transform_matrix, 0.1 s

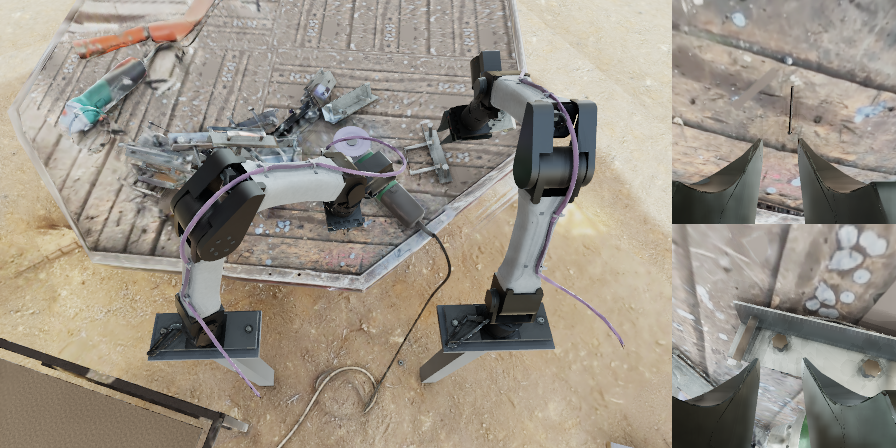R 465 -256 58, 32 7 -94, -94 -12 -33, 31. L 228 15 33, 33 9 -94, 15 -99 -4, 26. Camera -198 24 862, 46 0 -89, -3 -100 -2
right matrix: 0.138 -0.937 0.321 0.465 -0.990 -0.123 0.067 -0.256 -0.024 -0.327 -0.945 0.058; gripper: 0.031
left matrix: 0.931 0.147 0.334 0.228 0.124 -0.988 0.087 0.015 0.343 -0.040 -0.939 0.033; gripper: 0.026

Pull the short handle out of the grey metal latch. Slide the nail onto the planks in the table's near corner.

right matrix: 0.115 -0.912 0.394 0.475 -0.993 -0.099 0.061 -0.269 -0.016 -0.399 -0.917 0.085
left matrix: 0.935 0.110 0.339 0.243 0.099 -0.994 0.049 0.009 0.342 -0.012 -0.940 0.035
